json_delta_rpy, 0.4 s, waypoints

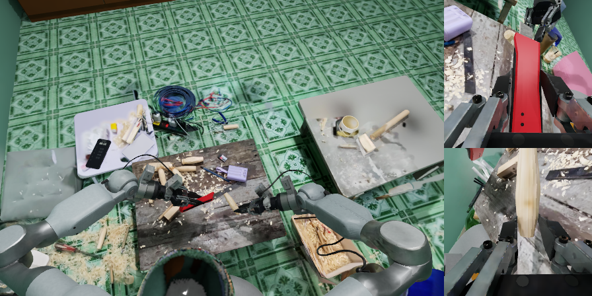R 401 -87 88, -9 87 -48, 68 -30 -67, 24. L 408 57 147, 2 -90 -44, -83 -25 49, 31. Camera 72 -37 1183, 48 3 -88, 8 -100 1

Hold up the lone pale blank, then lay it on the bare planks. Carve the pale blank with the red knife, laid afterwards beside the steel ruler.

{"right": {"position": {"x": -1.9, "y": -46.3, "z": -11.0}, "rotation": {"roll": -15.0, "pitch": -6.8, "yaw": 3.6}, "grip": 0.00}, "left": {"position": {"x": 4.8, "y": -21.9, "z": -14.7}, "rotation": {"roll": 4.0, "pitch": -2.6, "yaw": 3.5}, "grip": 0.00}}
